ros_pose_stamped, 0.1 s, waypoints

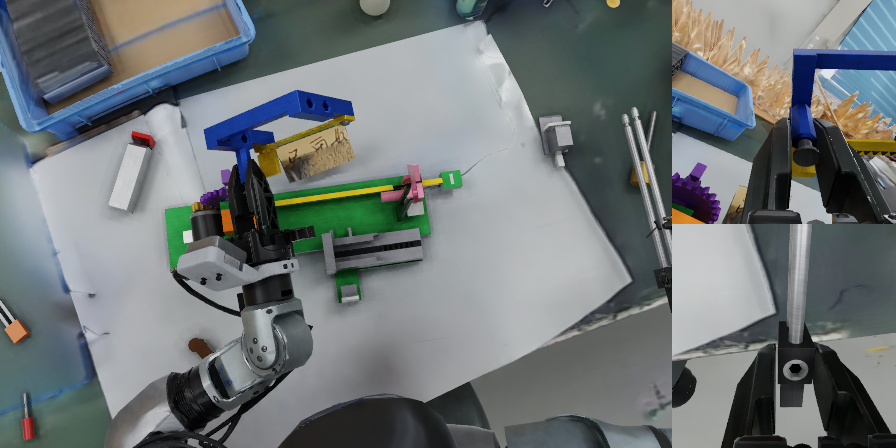R 98 -408 80, 9 2 -100, -13 -99 -3, 20. L 333 42 229, 99 -11 9, -14 -80 59, 14. Camera 155 4 824, 17 -5 -98, -30 -95 0
right_pose: {position: {x: 0.0976, y: -0.4081, z: 0.0802}, orientation: {x: -0.997, y: 0.066, z: -0.046, w: 0.011}}
right_gripper: {position: 0.0200}
left_pose: {position: {x: 0.3327, y: 0.0424, z: 0.2286}, orientation: {x: 0.652, y: 0.176, z: 0.687, w: 0.267}}
left_gripper: {position: 0.0139}

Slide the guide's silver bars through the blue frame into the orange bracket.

right_pose: {position: {x: 0.1087, y: -0.4151, z: 0.0875}, orientation: {x: -0.996, y: 0.067, z: -0.053, w: 0.012}}
right_gripper: {position: 0.0000}
left_pose: {position: {x: 0.3293, y: 0.0391, z: 0.2269}, orientation: {x: 0.655, y: 0.159, z: 0.691, w: 0.260}}
left_gripper: {position: 0.0000}
